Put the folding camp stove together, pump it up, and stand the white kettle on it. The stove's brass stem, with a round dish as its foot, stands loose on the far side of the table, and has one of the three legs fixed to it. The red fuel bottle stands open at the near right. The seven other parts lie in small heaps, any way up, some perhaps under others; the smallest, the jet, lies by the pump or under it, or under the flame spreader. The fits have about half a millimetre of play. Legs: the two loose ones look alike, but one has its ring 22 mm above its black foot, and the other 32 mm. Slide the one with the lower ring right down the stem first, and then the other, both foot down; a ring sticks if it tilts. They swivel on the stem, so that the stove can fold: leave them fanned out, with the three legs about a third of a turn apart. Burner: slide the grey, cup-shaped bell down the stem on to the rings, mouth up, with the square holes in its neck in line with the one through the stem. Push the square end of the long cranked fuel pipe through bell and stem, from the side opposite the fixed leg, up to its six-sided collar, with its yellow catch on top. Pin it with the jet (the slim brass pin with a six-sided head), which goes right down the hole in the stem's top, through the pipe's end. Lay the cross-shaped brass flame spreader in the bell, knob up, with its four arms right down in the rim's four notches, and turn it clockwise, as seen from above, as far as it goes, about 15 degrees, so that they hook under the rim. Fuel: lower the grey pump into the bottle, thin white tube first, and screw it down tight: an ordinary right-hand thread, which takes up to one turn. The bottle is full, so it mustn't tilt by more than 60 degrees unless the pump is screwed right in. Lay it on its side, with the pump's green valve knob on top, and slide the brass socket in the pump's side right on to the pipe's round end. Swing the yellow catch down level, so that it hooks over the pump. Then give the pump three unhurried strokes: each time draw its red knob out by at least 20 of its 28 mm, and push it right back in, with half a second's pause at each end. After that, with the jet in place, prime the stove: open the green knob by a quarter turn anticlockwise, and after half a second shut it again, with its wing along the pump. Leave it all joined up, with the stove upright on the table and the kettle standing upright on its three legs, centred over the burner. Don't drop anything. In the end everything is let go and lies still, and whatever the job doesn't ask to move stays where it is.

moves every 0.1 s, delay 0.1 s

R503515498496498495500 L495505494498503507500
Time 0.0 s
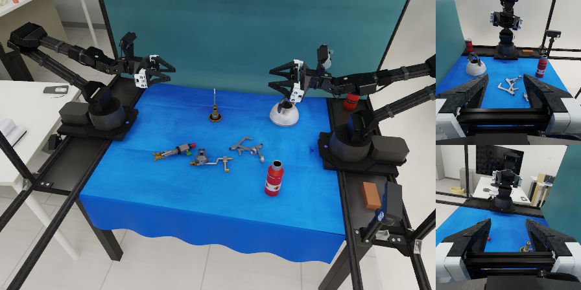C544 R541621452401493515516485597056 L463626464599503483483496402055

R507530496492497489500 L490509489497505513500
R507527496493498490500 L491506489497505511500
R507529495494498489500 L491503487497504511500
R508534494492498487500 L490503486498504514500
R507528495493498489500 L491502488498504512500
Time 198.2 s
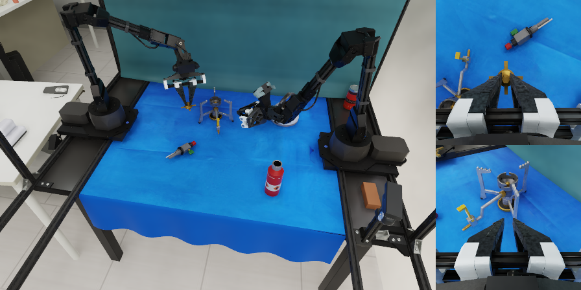C544 R520675479428532562565500576013 L475661470516587453406500466011

L532502535499477499490
L532504535500477499490
L532506536500477500490
L523504525500485499490
L521506525500487499490
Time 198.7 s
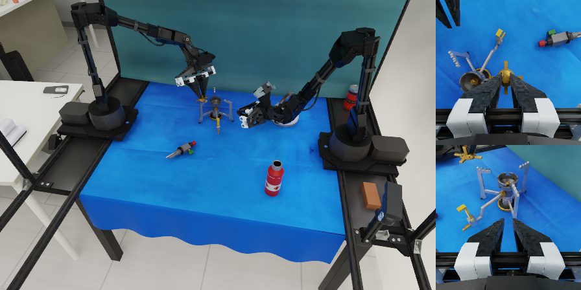C544 R520675479428532562565500576013 L487662483530587460421500439011

L522507526500486499490
L523507527500485499490
L519509523500488499490
L515510519500492499490
L512511515500494499490
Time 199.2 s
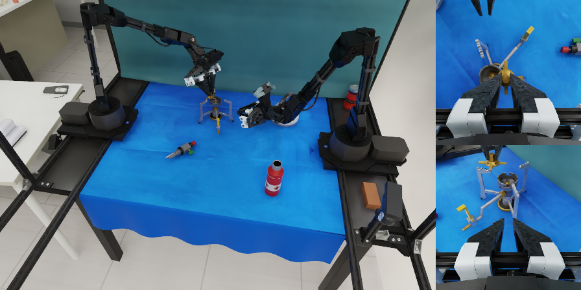C544 R520675479428532562565500576013 L495666490537586466432500427011

L510509513500495499490
L508507512500496499490
L507507511500496499490
L507506512500496499490
L507505511500497499490
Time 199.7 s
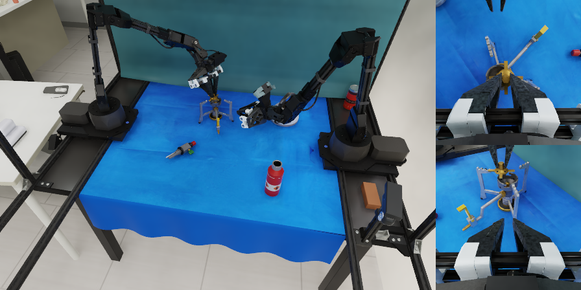C544 R520675479428532562565500576013 L497669493538586467435500424011

L507505511500497499490
L506503509
L504502508
L503500507
L502500506
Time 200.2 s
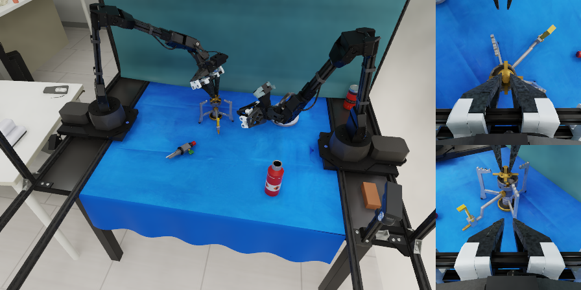C544 R520675479428532562565500576013 L498671494539586467436499423011

L502500506
L502500506
L502500504
L501499502
L501500502
hold
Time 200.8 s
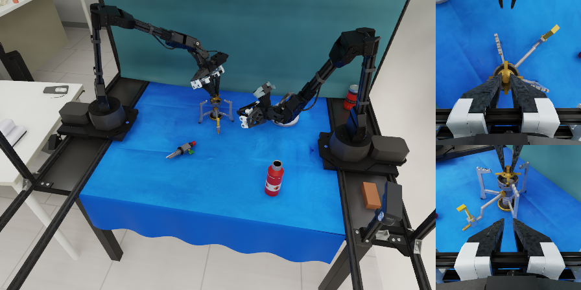C544 R520675479428532562565500576013 L499671496540586468437500422011

hold
hold
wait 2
L499501500503500501490
L498503499506501503490
L499503497507502504490
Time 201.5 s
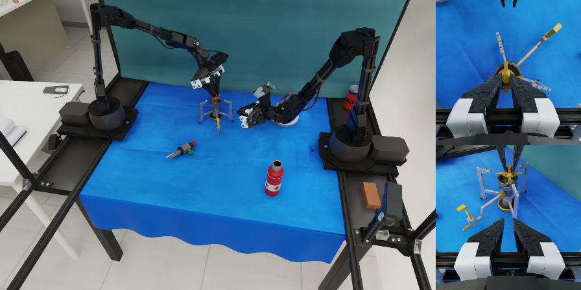C544 R520675479428532562565500576013 L499671497539587471437501422011

L499504495508502504490
L500501495505496502490
L501501497503490500490
L499500497501492499490
L498498497501497499490
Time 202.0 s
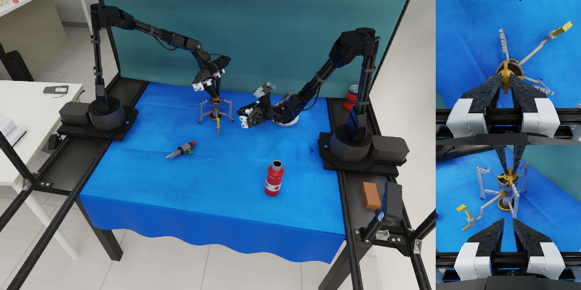C544 R520675479428532562565500576013 L500673497538590479443505418011

L496499495500505501490
L496498494500511502490
L497499496500515502490
L499500497499516502490
L499501499499509502490
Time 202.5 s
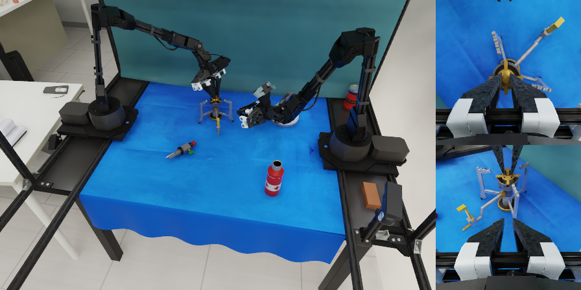C544 R520675479428532562565500576013 L499673495533591473431504428011

L499501500499503501490
L499501499500495500490
L500500499500489499490
L498501499501486499490
L496500499501485498490
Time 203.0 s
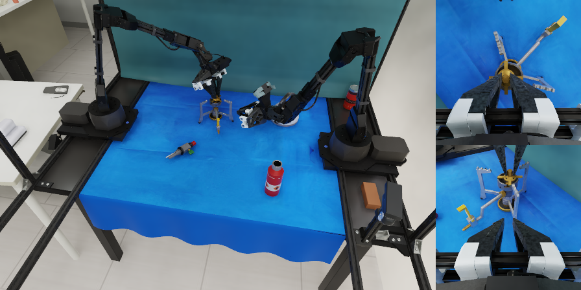C544 R520675479428532562565500576013 L500673497536590476437504422011

L496500498501491499490
L495500498501496500490
L495501497500505501490
L496501495500511502490
L497500494499515502490
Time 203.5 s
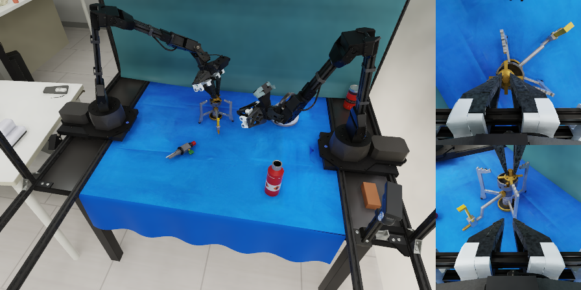C544 R520675479428532562565500576013 L499673496537590477438505421011

L499501496499515502490
L499501499499509502490
L498502500499504502490
L498502501500496500490
L498502502501489499490
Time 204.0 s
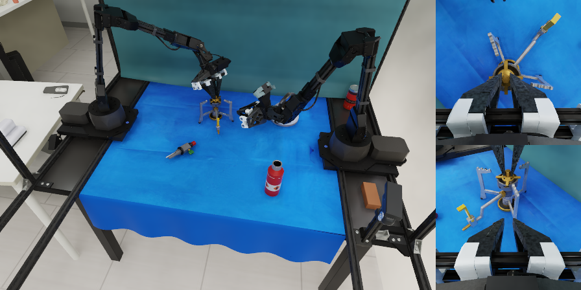C544 R520675479428532562565500576013 L499673496533590472429504429011

L497502501501485499490
L496502500501484499490
L496502498501490500490
L496503498501496501490
L496501497500504501490
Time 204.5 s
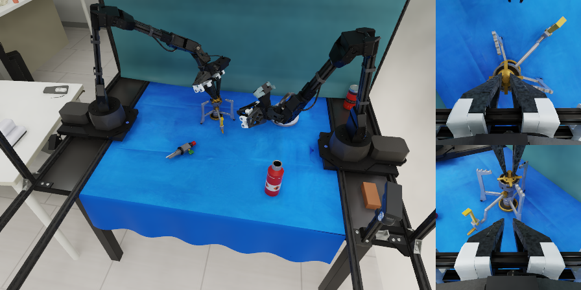C544 R520675479428532562565500576013 L500674496539590479443506418011

L496501497500510502490
L496501498499515503490
L497501500499516503490
L497502501499510502490
L497502501499504501490
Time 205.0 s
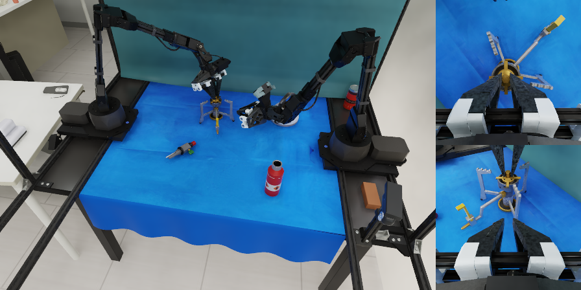C544 R520675479428532562565500576013 L499674495532591472429504430011

L498502501500495500490
L499502500500488500490
L498502500497490499490
L497500498495496497490
L496498499492499496490
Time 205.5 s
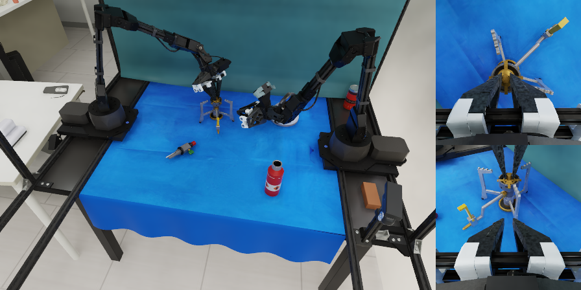C544 R520675479428532562565500576013 L499675496536589472435503424011

L497498499491499495490
L496498499494499497490
L496500498497499499490
L496501497
L496501498
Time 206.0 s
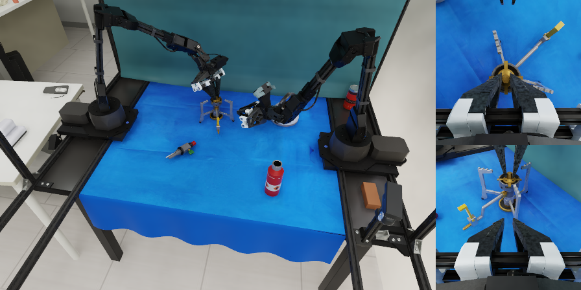C544 R520675479428532562565500576013 L499674496540585466435500424011

L496501498
L496501498
L497500499
L498500499
L498499499
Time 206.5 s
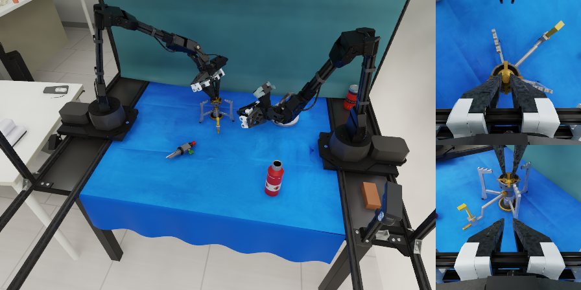C544 R520675479428532562565500576013 L499675496540585466436500423011

L498499499
hold
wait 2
L500500499500500501514
L501499500500500500509
L501500500500500500507
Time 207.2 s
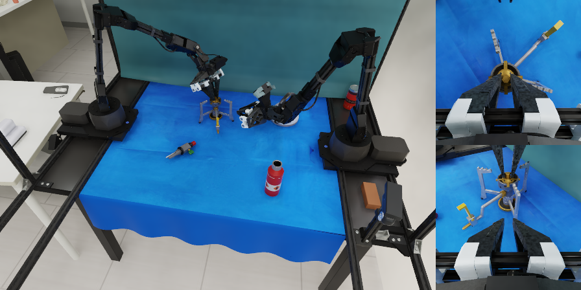C544 R520675479428532562565500576013 L498675496539585466435499424021

hold
L502499500
L502498501
L501500500504500505500
L501499502509500509500
L501499500512501512500
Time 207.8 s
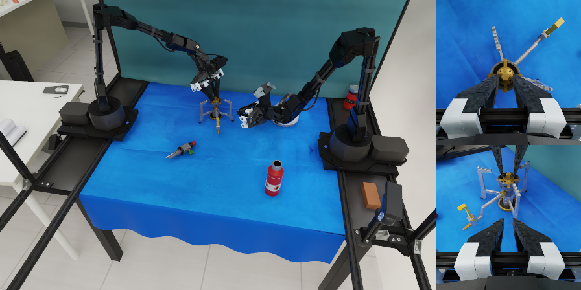C544 R520675479428532562565500576013 L498674497535589470437499422021

L501501498512502513500
L501502499512502513500
L500505501513502514500
L500506501513502514500
L500505501513502514500
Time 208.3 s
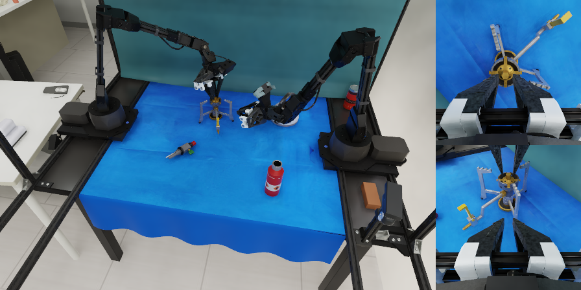C544 R520675479428532562565500576013 L498673497517598487437501422021

L500504501512502514500
L500504501512501515500
L501503501508501510500
L501503500505501505500
L501504501
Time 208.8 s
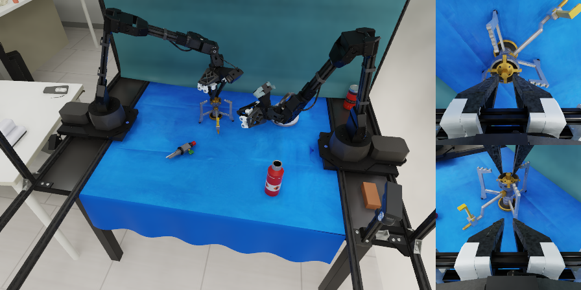C544 R520675479428532562565500576013 L497674497501600500436501423021

L502503500
L502503500
L502503501
L501502500
hold
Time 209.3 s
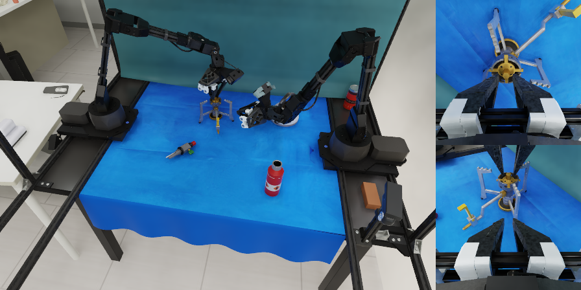C544 R520675479428532562565500576013 L498674497500600501436501423021

L501502499
hold
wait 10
L500501499
L500502499
L500502498
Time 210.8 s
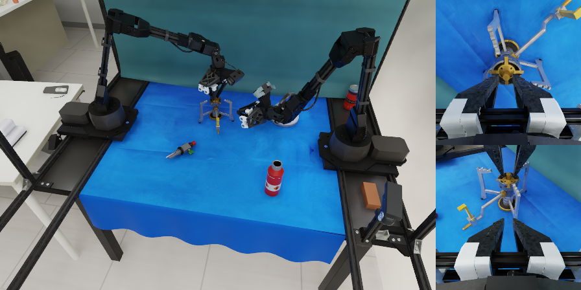C544 R520674479428532562565499576013 L498675497500600501436501423021

L499502498
L498502499
hold
L498501500499500500489
L498502500499500500489
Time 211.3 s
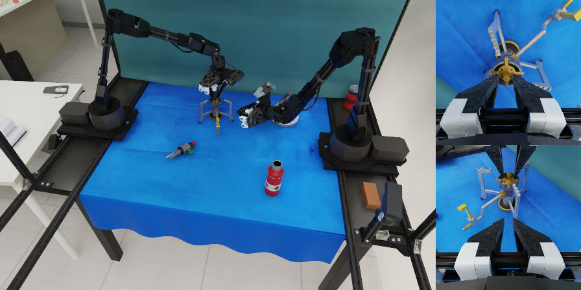C544 R520674479428532562565500576013 L498675497501600501436502423016

L498501500499500501494
L497501500
L497502500
hold
L498501499500506500500
L498500501500511500500
L498501500500515500500
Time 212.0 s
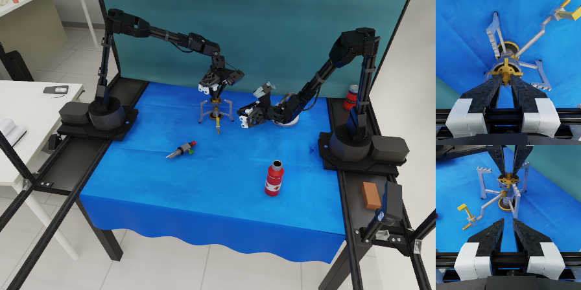C544 R520674479428532562565499576013 L498675496501600501431501427012

L499501500500515501500
L499501500500515501500
L499501501501515500500
L500501501501515500500
L501500501501515500500
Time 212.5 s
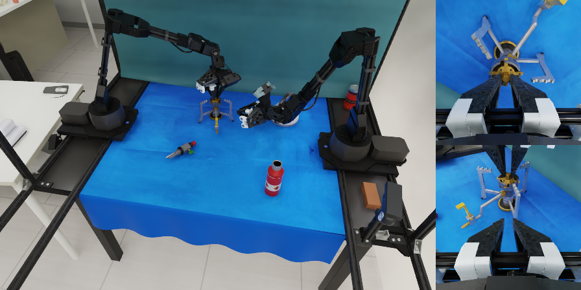C544 R520674479428532562565499576013 L498675496501600501416501446012

L500501501501515500500
L500500502500515500500
L500501501501515500500
L500500501501515500500
L500499501501510500508
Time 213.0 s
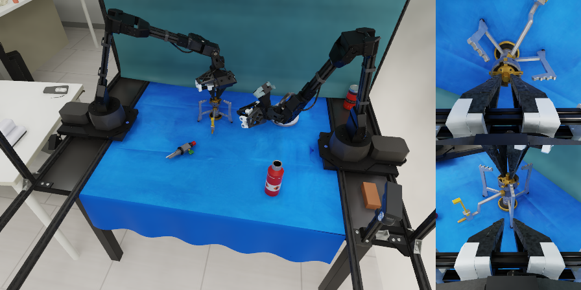C544 R520674479428532562565499576013 L498675496501600501406501467012

L500500501500504500508
L501499501500501500505
hold
hold
L501499501
